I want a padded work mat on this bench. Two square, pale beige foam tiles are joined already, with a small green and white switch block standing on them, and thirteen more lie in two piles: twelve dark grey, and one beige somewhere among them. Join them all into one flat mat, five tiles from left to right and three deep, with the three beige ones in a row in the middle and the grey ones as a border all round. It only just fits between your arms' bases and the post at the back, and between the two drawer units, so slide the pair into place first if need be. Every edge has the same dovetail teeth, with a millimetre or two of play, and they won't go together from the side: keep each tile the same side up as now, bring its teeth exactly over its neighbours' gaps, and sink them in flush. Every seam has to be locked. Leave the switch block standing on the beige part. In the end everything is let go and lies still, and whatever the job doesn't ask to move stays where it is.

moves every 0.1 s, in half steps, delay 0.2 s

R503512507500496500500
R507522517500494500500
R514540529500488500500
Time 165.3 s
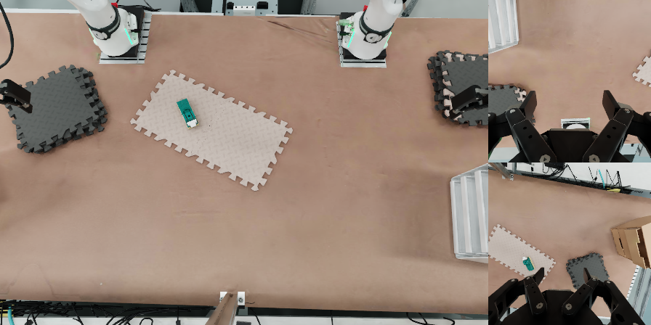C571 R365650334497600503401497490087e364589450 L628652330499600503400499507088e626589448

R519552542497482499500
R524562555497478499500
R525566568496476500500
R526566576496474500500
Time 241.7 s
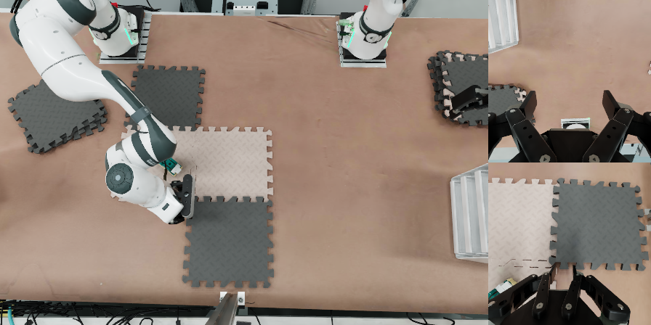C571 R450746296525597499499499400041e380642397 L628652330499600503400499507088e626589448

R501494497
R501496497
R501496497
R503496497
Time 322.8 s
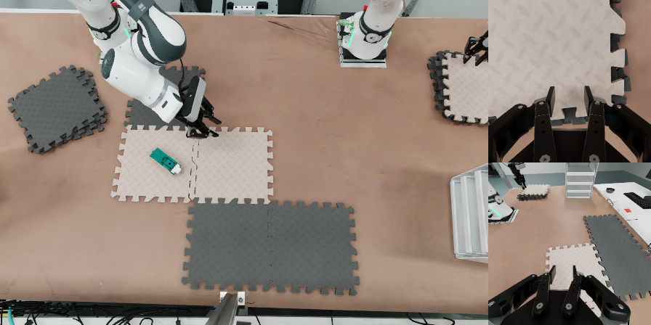C571 R478708350565575488482500402042e376597434 L720741436496599489404500529042e645589462

L548488539498490501500
L544490534498492501500
L542492531501494502500
L541492527501494502500
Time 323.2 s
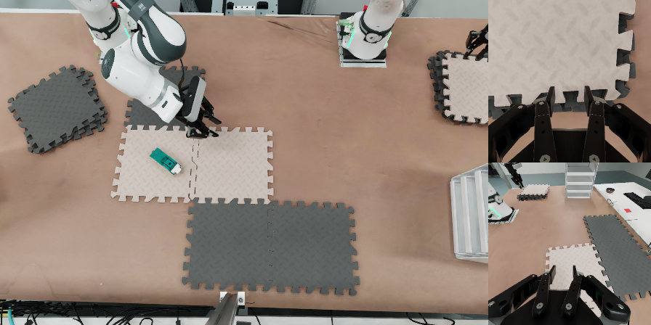C571 R478708350565575488482500402042e376597434 L723740443498599488403501524042e645589463

L540494525503494503500
L539496523
L539496523503496503500
L539496523
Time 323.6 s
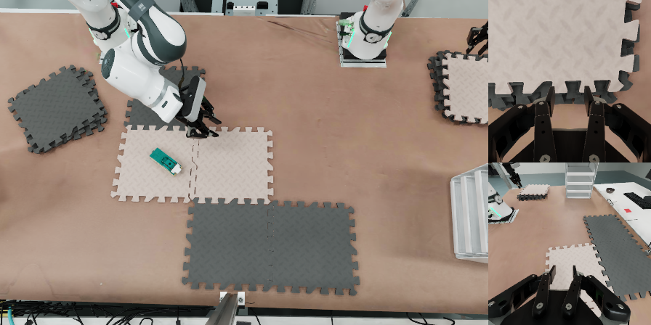C571 R478708350565575488482500402042e376597434 L724740446498599487402501520042e645589464

L539496523503496501500
L537496522
L534496516
L532496511
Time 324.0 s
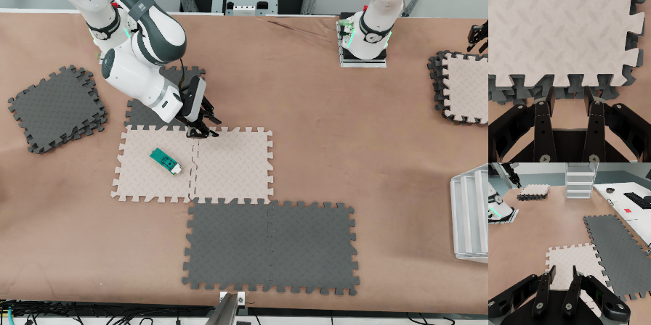C571 R478708350565575488482500402042e376597434 L726740449498599487402501518042e646589464

L531496507
L531496507
L531496507
L528496506
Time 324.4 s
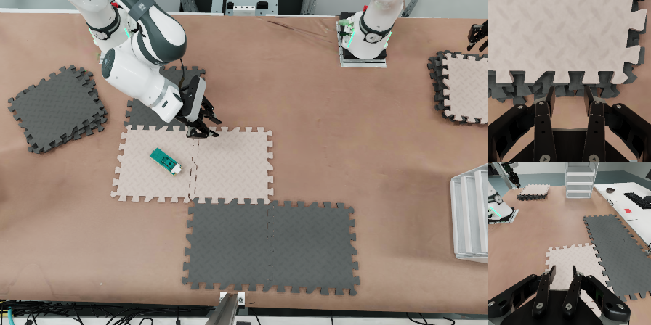C571 R479708350565575488482500402042e376597434 L726740450499599487402501517042e646589464

L521498505
L511500500
hold
L497500497
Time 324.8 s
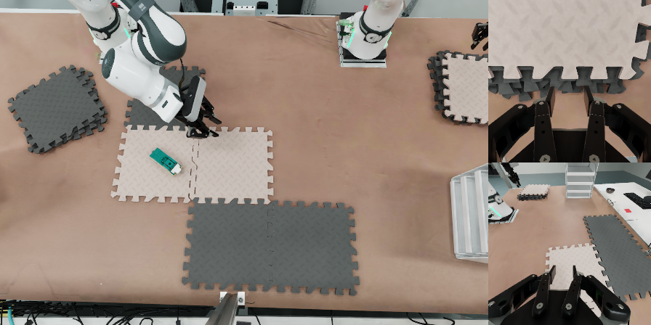C571 R479708350565575488482500402042e376597434 L730739451498599488402500518042e648590462

L494500496
L494498496
L495498498
L495498498
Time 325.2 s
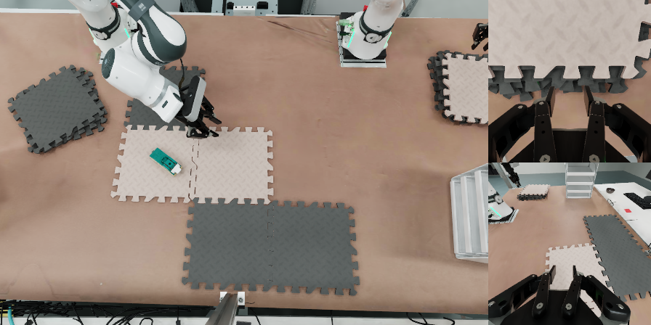C571 R479708350565575488482500402042e376597434 L730740451498599488402500518042e649590461

L495498498
L495498498
L495498498
L495498498
L497498499
L499496498
L499496498
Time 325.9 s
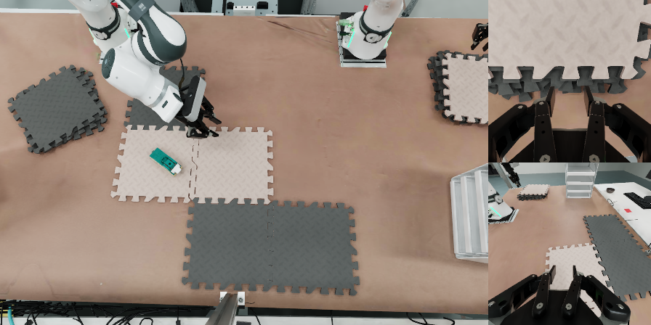C571 R478708350564576488482500402042e376597434 L730740451497599488402499518042e649590461

L501496497
L499502486
L497510475
L497512475
L500520483
L502526495
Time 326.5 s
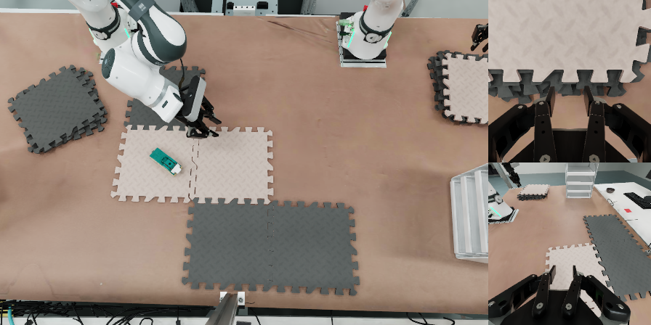C571 R478708350564576488482500402042e376597434 L729740449497599487402499517042e649590461

L505528502
L507532508
L508534510506500500500
L511534511506500500500
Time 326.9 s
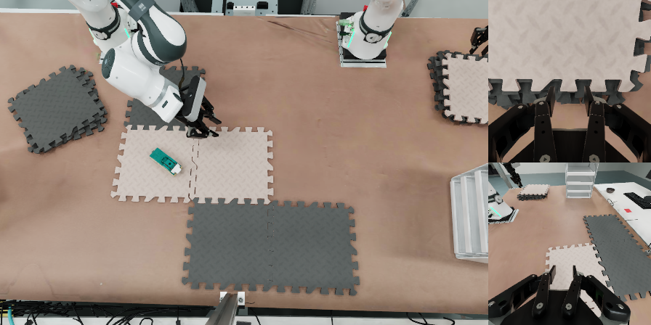C571 R478708350564576488482500402042e376597434 L728741446498599484402500517042e649590460

L511534513509500501500
L512532515509500501500
L514530514508500499500
L516528513508502499500
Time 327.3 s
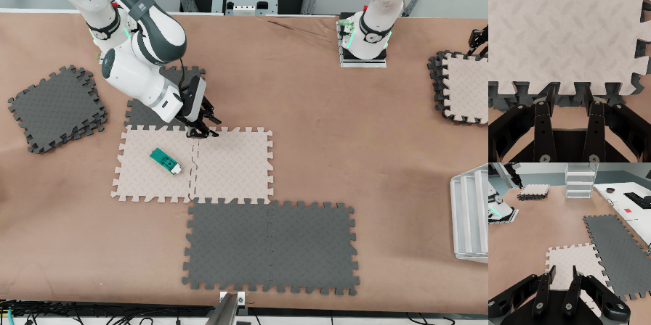C571 R478708350564576488482500402042e376597434 L728743446497599484401500517042e650591458

L516526513508502499500
L516526513506500500500
L516524513506500500500
L516524513506500500500
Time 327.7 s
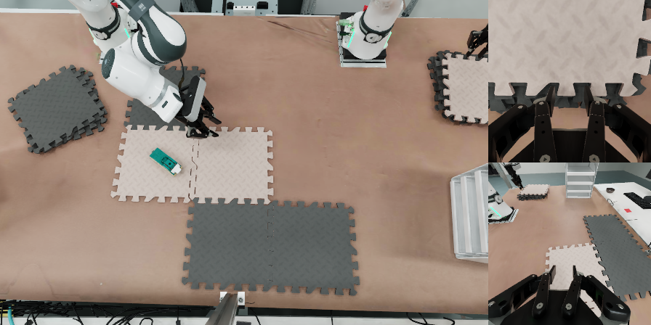C571 R478708350564576488482500402042e376597434 L727744446498599485402500517042e651591457

L518522512508500499500
L518520512508500499500
L517520510506502500500
L515518511507500502500
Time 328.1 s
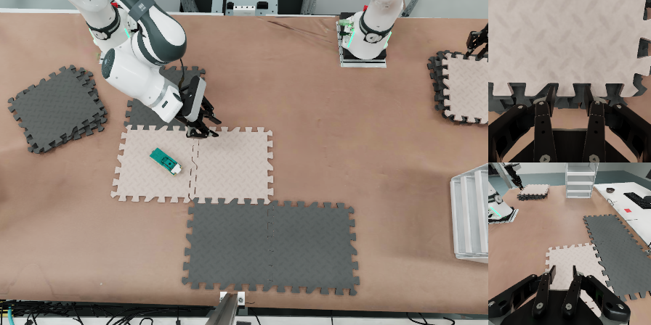C571 R478708350564576488482500402042e376597434 L727745446498599484401500517042e652592456

L515518511507500502500
L513514510
L509510505
L503504501
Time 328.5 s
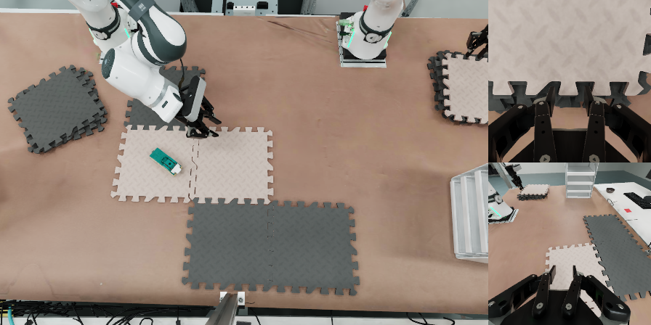C571 R478708350564576488482500402042e376597434 L729746447498599486402500517042e654593455

L499498498500500500460
L499494496497498499460
L497492497497498499460
L497492497497498499473
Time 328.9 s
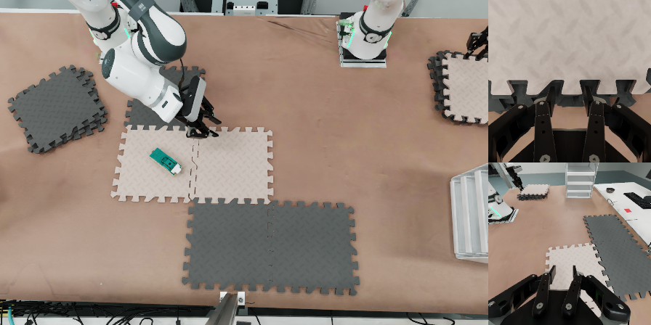C571 R478708350564576488482500402042e376597434 L730748448497599489402499518035e656594453

L497492497497500499474
L497492497497500499474
L497492497
L497492497
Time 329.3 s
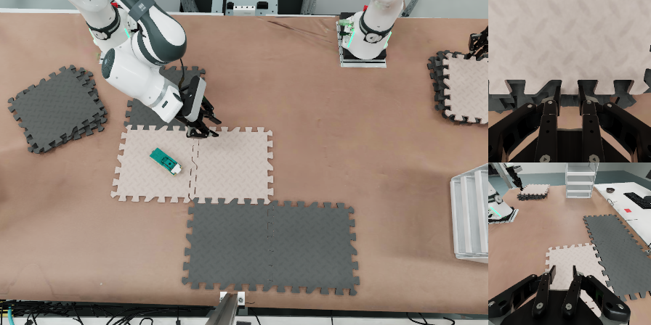C571 R478708350564576488482500402042e376597434 L730748448497599488402499518026e656594453

L497494497
L495494498
L493496498
L493498498
L494500500
L496502501
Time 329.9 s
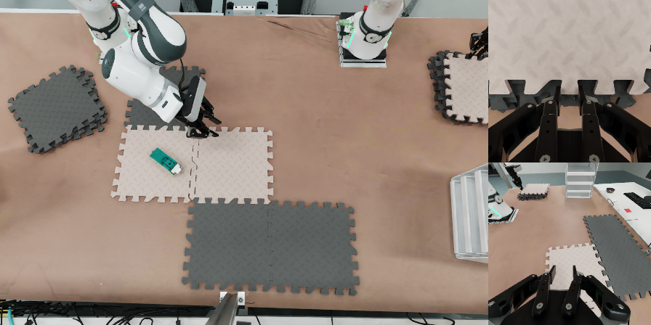C571 R478709350564576488482500402042e376597434 L730747448498599487402500518026e655593453

hold
hold
hold
hold
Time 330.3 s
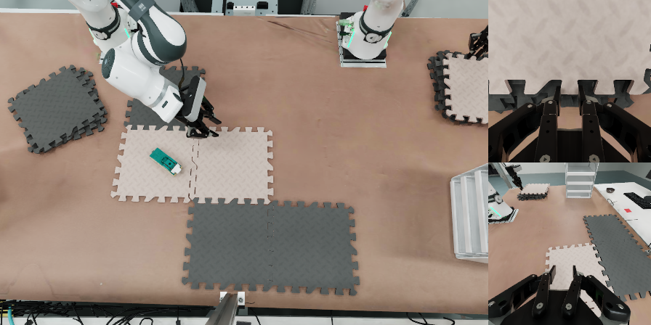C571 R478709350564576488482500402042e376597434 L729747447498599487402500517026e654593454

L503478501
L503458501
L490444487500512500490
L472436468501524502490
L451450446499538503490
L439466434497546503490
L432480432500550504490
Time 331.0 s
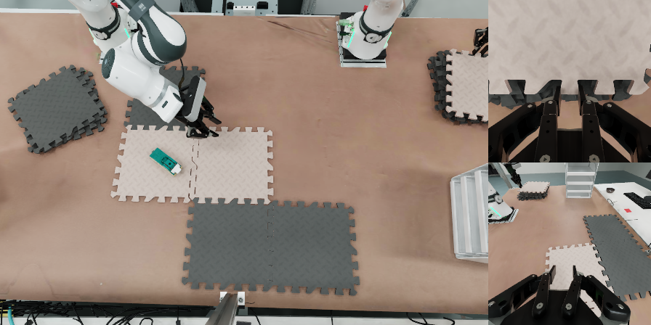C571 R478709350564576488482500402042e376597434 L730741446498599488403501525026e650591459

L430490433501554504490
L430492433503556503490
L432492432503556503490
L430490431501556504490
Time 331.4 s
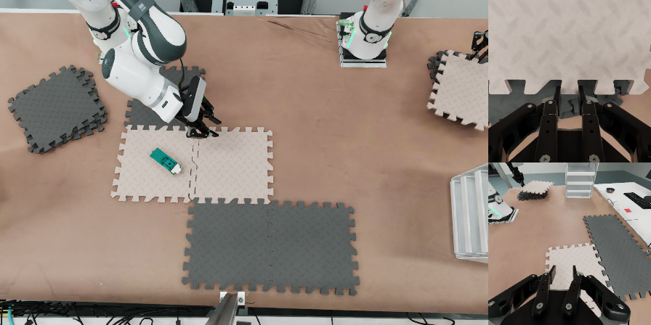C571 R478709350564576488482500402042e376597434 L721738436495599488411502546026e644589464

L430488431501554504490
L429488434503552503490
L427488436503548501490
L426490437503546501490
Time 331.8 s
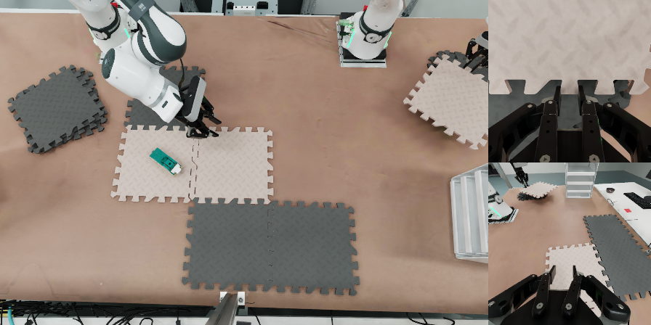C571 R478709350564576488482500402042e376597434 L712737425492599490426501568026e641588465

L424490440503542503490
L424492440503538503490
L425492441503536503490
L425492441503532501490
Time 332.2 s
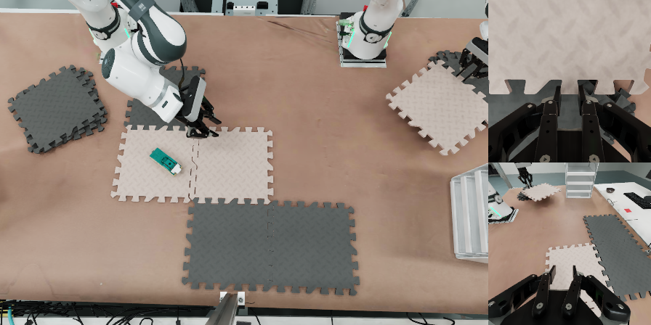C571 R478709350564576488482500402042e376597434 L702736414490599491442502581026e638588466

L424492444504530500490
L422492445504526500490
L422492445504520500490
L420494445505514502490
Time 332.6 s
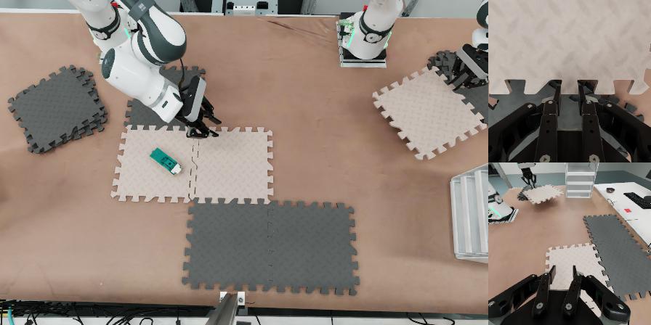C571 R478709350564576488482500402042e376597434 L692736405489599492455502589026e636587466

L420496445505510502490
L418496446
L418496444503500501490
L415498443
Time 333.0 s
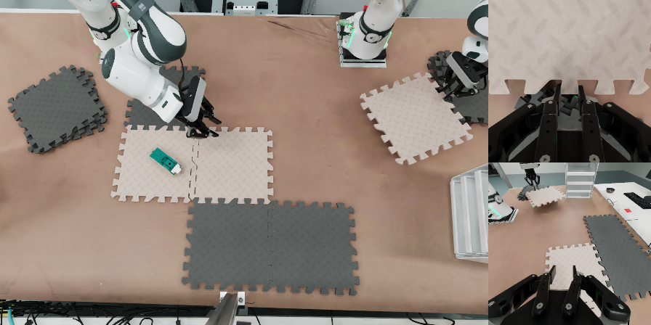C571 R478709350564576488482500402042e376597434 L681735396489599494463501593026e634587465

L413498444501494502490
L413498444501494502490
L414500446
L414500446
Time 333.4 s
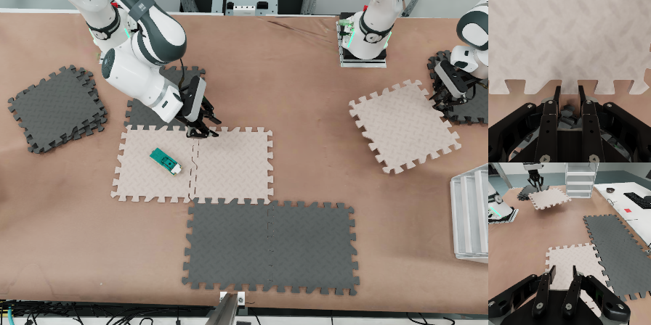C571 R478709350564576488482500402042e376597434 L670735388488599495463500593026e633587463

L414502446
L414504446501500502490
L415504443
L415506443503504501490
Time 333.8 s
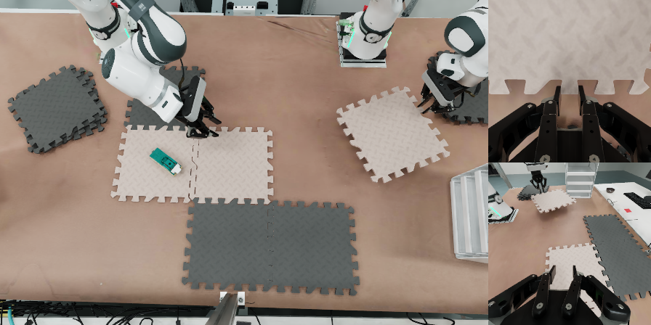C571 R478709350564576488482500402042e376597434 L657734381488599494463501593026e631587462

L416508441504506500490
L414510440504508500490
L412514440504510500490
L410518441504514500490
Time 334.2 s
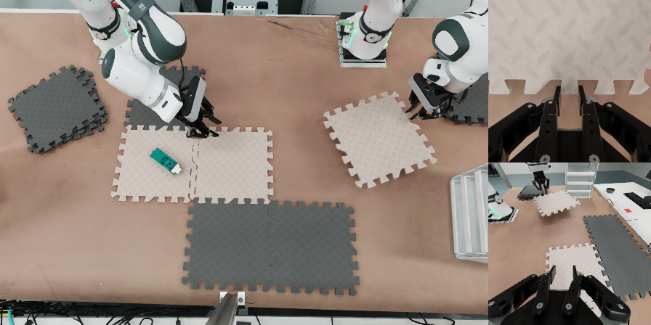C571 R478708350564576488482500402042e376597434 L645733374488599494466502594026e629587461

L409520444506516500490
L407522444506518500490
L406522447506522500490
L404522448507524502490
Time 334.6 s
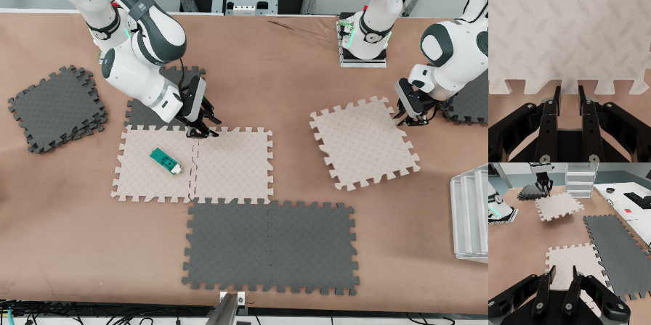C571 R478708350564576488482500402042e376597434 L633732368488599494474503597026e627587458

L403522450507526502490
L401524451507526502490
L400524454507526502490
L400526454507526497490
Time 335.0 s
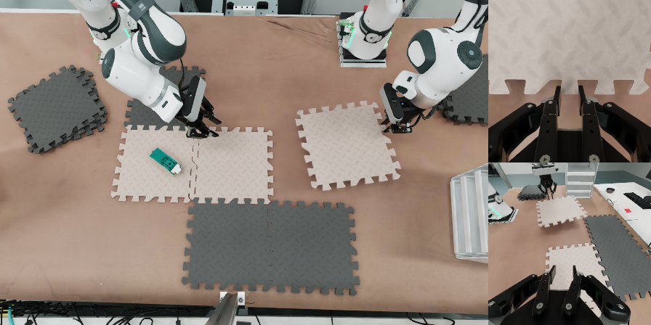C571 R478708350564576488482500402042e376597434 L620732362488599495486503599026e625588453

L402528453507526495490
L408532452507520491490
L421536452507514486490
L437538456507508484490
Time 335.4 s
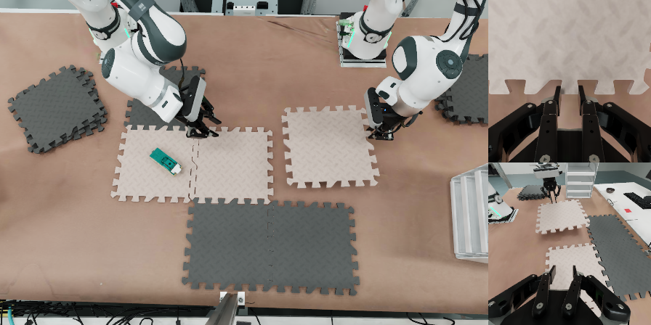C571 R478708350564576488482500402042e376597434 L606732356488599495499505600026e623589447

L450544462507504484490
L461546468506502487490
L467546472506502487490
L473544474504500488490
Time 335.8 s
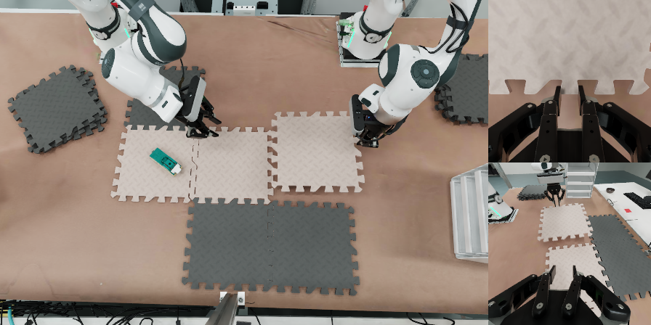C571 R478708350564576488482500402042e376597434 L598734351493600496504505600026e620591441

L478540477503500490490
L484542481503500492490
L492542484504500494490
L495544487504500494490
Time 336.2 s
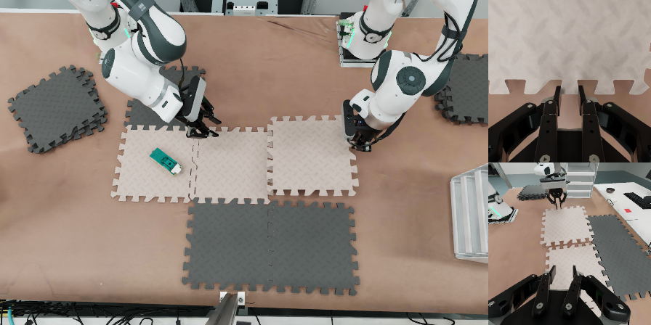C571 R478708350564576488482500402042e376597434 L594737349497600496504504600026e618593437

L495546487502500495490
L495540487
L495536487
L496530489502500495490
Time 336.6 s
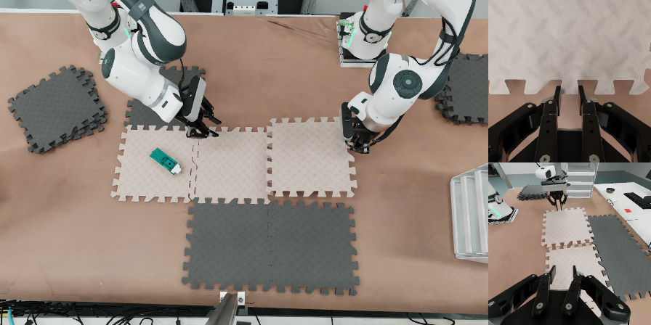C571 R478708350564576488482500402042e376597434 L594739348497600496504504600026e618594435

L496528489504500494490
L496526489504500494490
L494526490504500494490
L494524491
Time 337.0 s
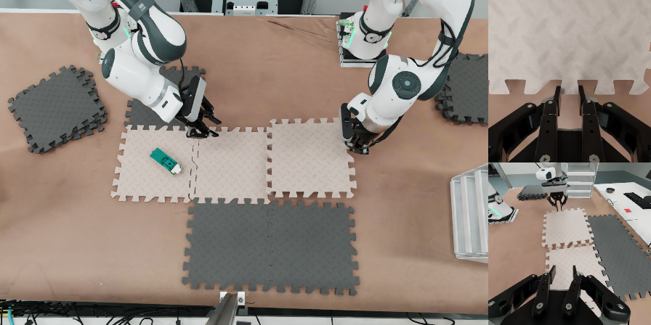C571 R478708350564576488482500402042e376597434 L594740348497600496504504600026e617594434

L496520495
L499512498
hold
L503494503
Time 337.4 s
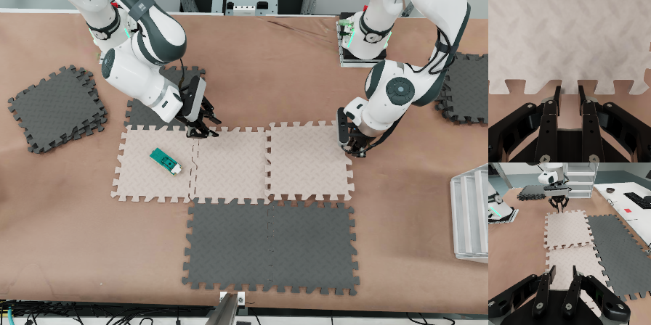C571 R478708350564576488482500402042e376597434 L593743347499600497504503600026e616596430

L502490506
L502490506
L501490508
L500490506
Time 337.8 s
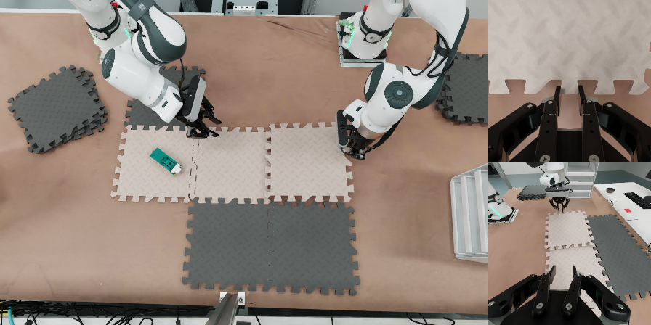C571 R478708350564576488482500402042e376597434 L593744346500600498504502600026e616597429

L500490506
L500492506
L500494506
L500496506
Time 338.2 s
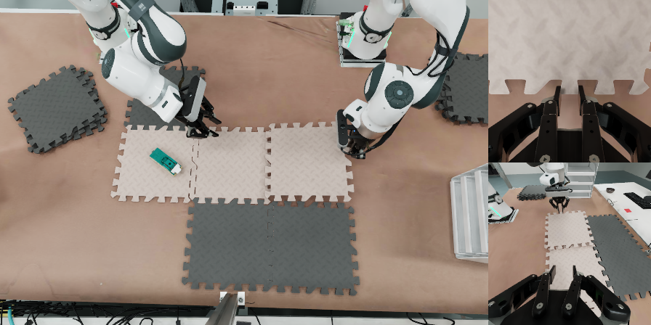C571 R478708350564576488482500402042e376597434 L593744346500600498504502600026e616597429

L501500508
L501502508
L500502506
hold
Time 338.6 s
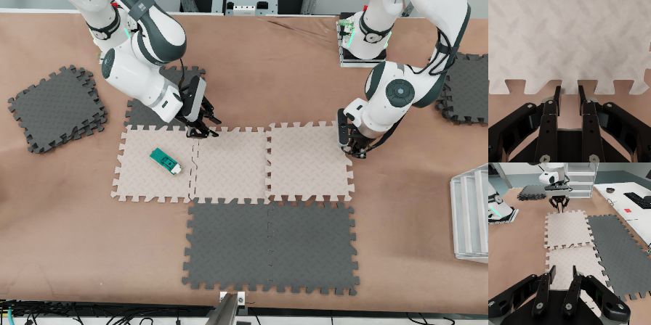C571 R478708350564576488482500402042e376597434 L593743347500600498504502600026e616596430

hold
L499500496
L499500496
L499500496
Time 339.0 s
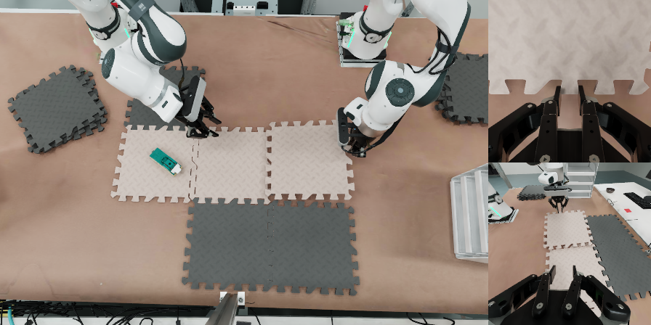C571 R478708350564576488482500402042e376597434 L594743347500600498504502600026e616596431

L499500496
L499500496
L499502496
L499502496
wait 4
L504502499
L509504496
L513506495500498500490
L517508493
L515510494
L511514496
L507518497
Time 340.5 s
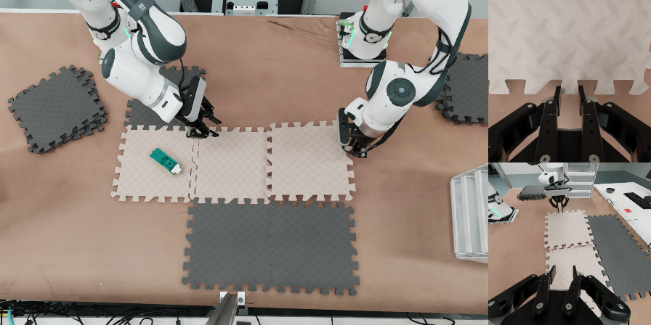C571 R478708350564576488482500402042e376597434 L594743347500600498504502600026e617596431

L505522496
L507524495
L507526495
L508528493
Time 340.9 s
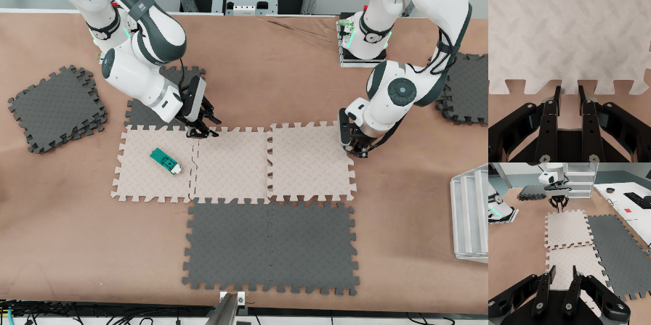C571 R478708350564576488482500402042e376597434 L595743347500600497503503600026e617596430

L508528493
L509528490500498500490
L509526490
L509526490
